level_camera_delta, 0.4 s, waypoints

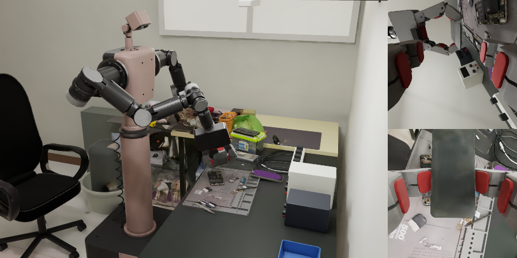R 135 776 1643, 26 84 47, 96 -27 -6, 44. L 124 720 1775, 17 14 -98, 37 91 19, 106. Camera 868, 0 34 94, 100 0 0

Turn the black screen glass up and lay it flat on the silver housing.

R482522508472495509489 L501500500500500500499
